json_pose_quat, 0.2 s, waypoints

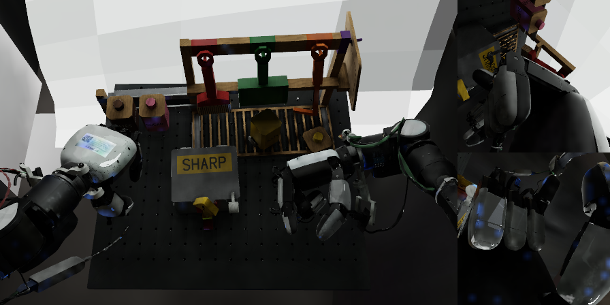R 337 -127 157, -70 39 60, -27 -92 29, 29, tips 51 106 74, 54 53 78, 28 80 14, 41 79 -2, 54 79 -14. L 420 156 152, -15 -60 -78, 96 -29 4, 27, tips 39 -101 74, 39 -47 76, 23 -73 15, 37 -72 0, 53 -72 -12. Camera 147 -12 851, 43 0 -90, -4 -100 -2
{"right": {"position": [0.337, -0.127, 0.157], "rotation": [0.064, -0.406, 0.192, 0.891], "gripper": 0.029, "thumb": [0.051, 0.106, 0.074], "index": [0.054, 0.053, 0.078], "middle": [0.028, 0.080, 0.014], "ring": [0.041, 0.079, -0.002], "little": [0.054, 0.079, -0.014]}, "left": {"position": [0.420, 0.156, 0.152], "rotation": [0.212, 0.761, 0.559, -0.252], "gripper": 0.027, "thumb": [0.039, -0.101, 0.074], "index": [0.039, -0.047, 0.076], "middle": [0.023, -0.073, 0.015], "ring": [0.037, -0.072, 0.000], "little": [0.053, -0.072, -0.012]}}

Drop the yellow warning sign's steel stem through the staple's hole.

{"right": {"position": [0.339, -0.130, 0.161], "rotation": [0.071, -0.410, 0.187, 0.890], "gripper": 0.034}, "left": {"position": [0.419, 0.164, 0.156], "rotation": [0.218, 0.755, 0.565, -0.251], "gripper": 0.034, "thumb": [0.039, -0.100, 0.074], "index": [0.039, -0.048, 0.076]}}
